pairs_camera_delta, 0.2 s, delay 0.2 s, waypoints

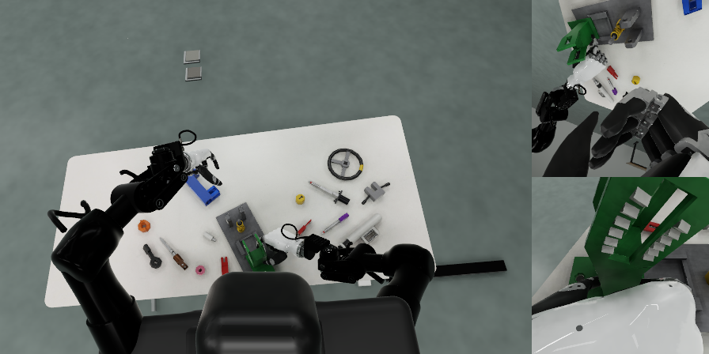R -15 261 1191, -70 61 38, -48 -79 38, 34, tips -36 117 223, -30 168 204, -40 120 159, -60 125 150, -80 130 142. L -136 -3 1037, 64 43 63, -19 -71 68, 59, tips 36 107 226, 29 181 206, 41 123 159, 61 128 151, 82 135 145. Camera 1224, -2 -41 -91

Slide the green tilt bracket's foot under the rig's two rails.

R: position x=-2 y=-4 z=+1 rotation rx=+0.2 ry=-0.6 rz=-0.1 grip=-34 index index_x=+0 index_y=+0 index_z=+0 middle middle_x=+0 middle_y=+0 middle_z=+0 little little_x=+0 little_y=+0 little_z=+0 | L: position x=+0 y=+0 z=+0 rotation rx=-0.4 ry=+0.6 rz=-0.1 grip=+5 thumb thumb_x=+0 thumb_y=+1 thumb_z=+0 index index_x=+0 index_y=-1 index_z=+0
